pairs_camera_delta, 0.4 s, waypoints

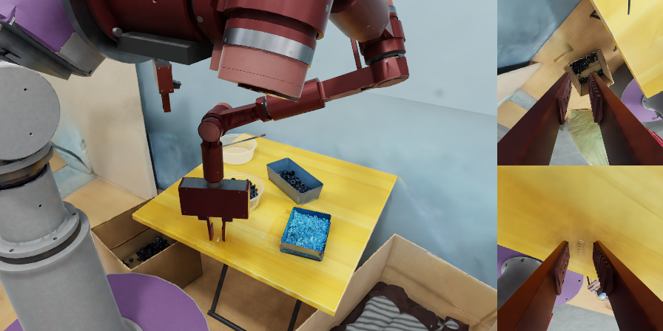R -78 176 906, 1 85 53, 99 5 -9, 25. L -273 -196 1183, -1 85 53, 31 51 -80, 18. Camera 654, 0 -85 -53

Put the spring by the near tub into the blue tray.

R: position x=+1 y=+9 z=+6 rotation rx=+0.0 ry=+1.4 rz=+0.9 grip=+1 | L: grip=+1
